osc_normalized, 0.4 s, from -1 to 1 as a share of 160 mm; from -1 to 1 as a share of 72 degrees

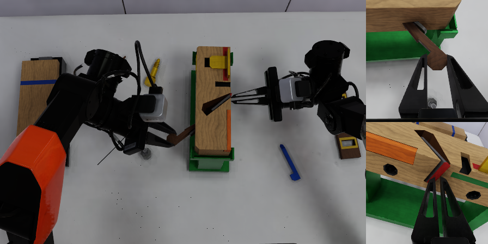R 370 -54 134, -7 99 -10, 96 9 28, 6. L 290 79 131, -19 -78 -60, -98 14 13, 21. Camera 75 57 913, 30 0 -95, -2 -100 0

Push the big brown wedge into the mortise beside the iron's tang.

[-0.015, 0.005, 0.001, 0.001, 0.001, 0.004, 0.90, 0.017, -0.027, 0.001, 0.000, 0.000, 0.000, 1.00]
